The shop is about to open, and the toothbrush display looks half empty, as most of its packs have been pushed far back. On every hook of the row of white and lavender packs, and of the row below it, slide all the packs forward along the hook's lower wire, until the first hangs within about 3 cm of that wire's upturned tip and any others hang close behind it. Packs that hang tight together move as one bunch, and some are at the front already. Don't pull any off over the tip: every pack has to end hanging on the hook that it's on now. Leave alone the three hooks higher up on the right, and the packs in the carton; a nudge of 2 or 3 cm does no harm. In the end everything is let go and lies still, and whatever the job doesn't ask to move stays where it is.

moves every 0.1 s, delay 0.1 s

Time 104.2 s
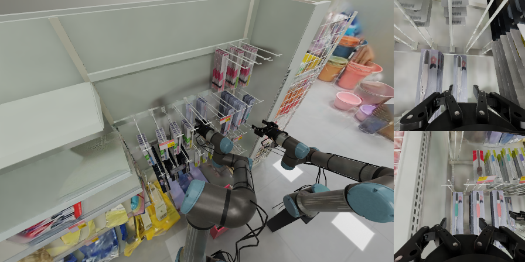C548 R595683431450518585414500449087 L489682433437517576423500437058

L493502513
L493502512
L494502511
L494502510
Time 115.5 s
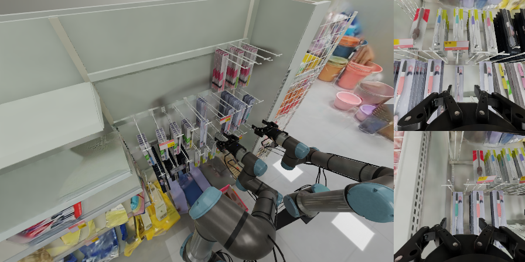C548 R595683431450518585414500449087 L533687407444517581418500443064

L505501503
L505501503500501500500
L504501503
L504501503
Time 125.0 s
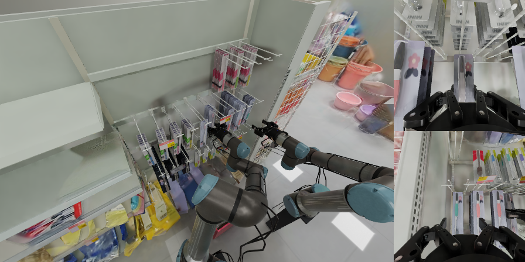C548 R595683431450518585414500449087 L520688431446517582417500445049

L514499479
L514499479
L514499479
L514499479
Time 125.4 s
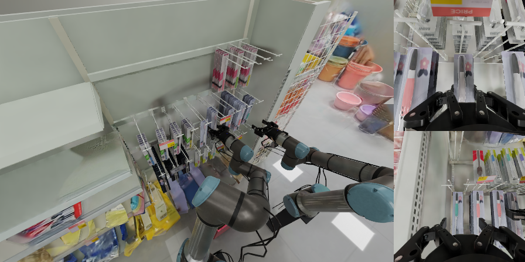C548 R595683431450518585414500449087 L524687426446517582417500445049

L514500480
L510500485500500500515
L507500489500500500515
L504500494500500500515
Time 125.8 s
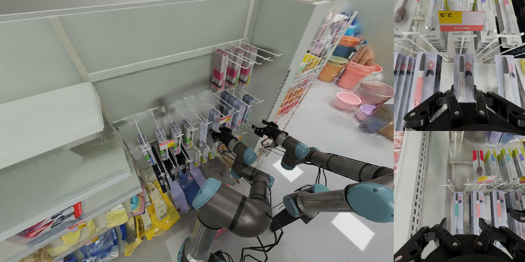C548 R595683431450518585414500449087 L526687423446517582417500445049

L502499496500500500515
L501499498500500500515
hold
hold
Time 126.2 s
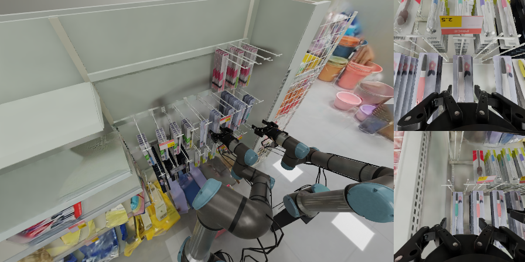C548 R595683431450518585414500449087 L527687422446517582417500445064

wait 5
L503500495
L506500490
L509500485
L511500482
L511501481
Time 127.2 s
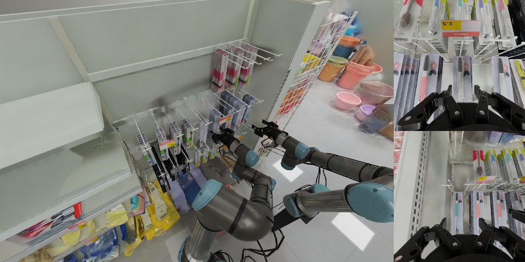C548 R595683431450518585414500449087 L528687419446517582417500445064

L512501480
L512500479
L512500479
L512500479
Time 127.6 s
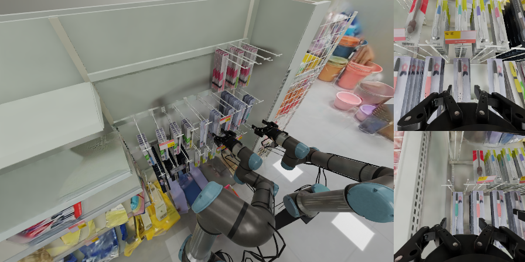C548 R595683431450518585414500449087 L531687414446517582417500445064

L511500480
L509500485
L508500486500500500524
L508500486500500500524
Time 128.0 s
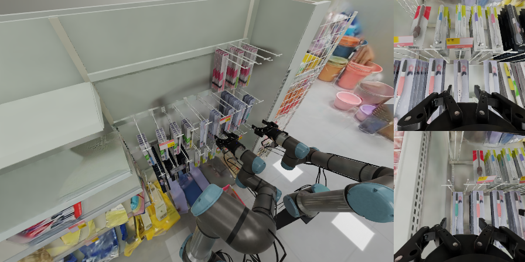C548 R595683431450518585414500449087 L534687410446517582417500445064

L508500486500500500524
L508500487500500500524
L507500487500500500514
L507500488
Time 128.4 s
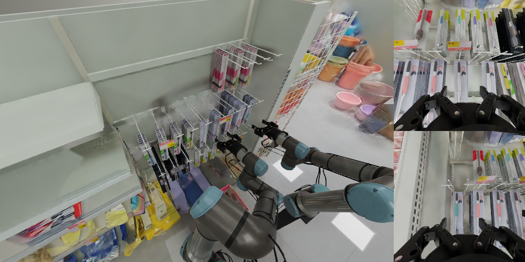C548 R595683431450518585414500449087 L536687407446517582417500445087

L506500489
L505500491
L505500492
L504500493
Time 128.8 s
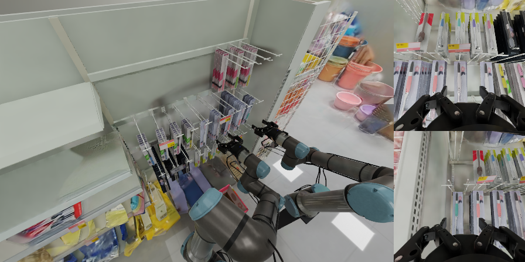C548 R595683431450518585414500449087 L537687404446517582417500445087

L504500493
L504500494
L504501494
L503501495
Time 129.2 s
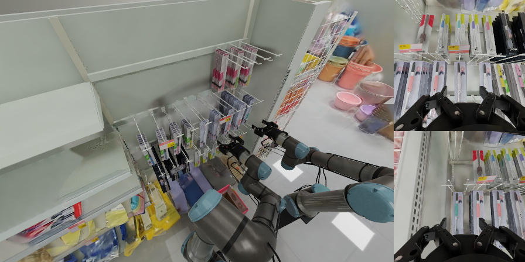C548 R595683431450518585414500449087 L538687403446517582417500445087

L503501495
L502500496
L502500496
L502500496
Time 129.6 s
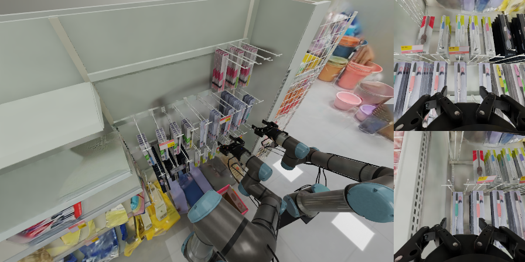C548 R595683431450518585414500449087 L539687401446517582417500445087

L502500497
L502500497
L502500497
L502500497
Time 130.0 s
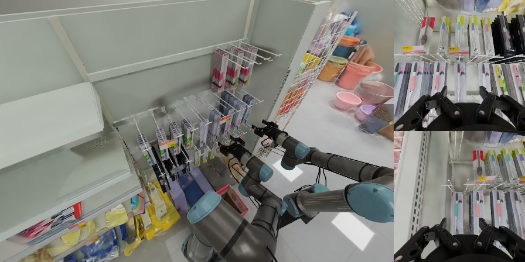C548 R595683431450518585414500449087 L539687401446517582417500445087

L502500496
L502500496
L502500497
L502500498
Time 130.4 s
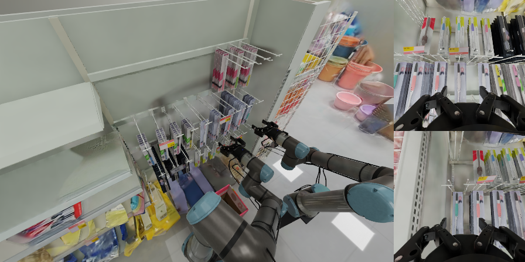C548 R595683431450518585414500449087 L540687400446517582417500445087

hold
hold
hold
hold
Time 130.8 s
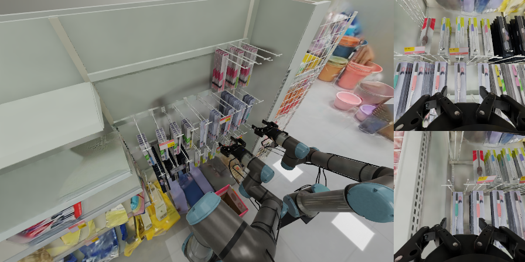C548 R595683431450518585414500449087 L540687399446517582417500445087

hold
hold
hold
hold
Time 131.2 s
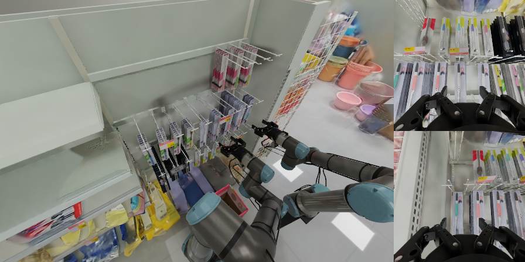C548 R595683431450518585414500449087 L540687399446517582417500445087

hold
hold
hold
hold
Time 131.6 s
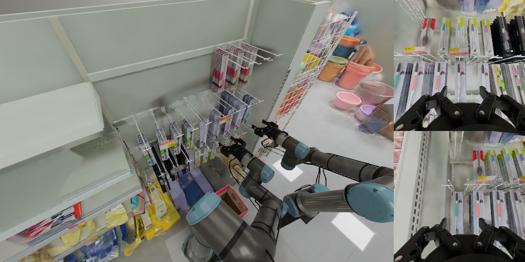C548 R595683431450518585414500449087 L540687399446517582417500445087

hold
hold
hold
hold
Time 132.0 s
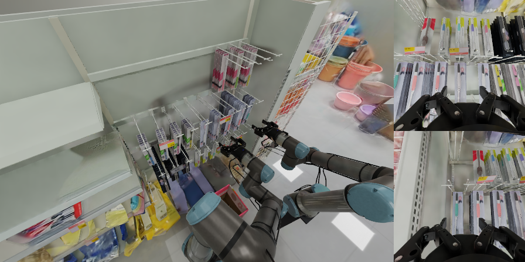C548 R595683431450518585414500449087 L540687399446517582417500445087

done
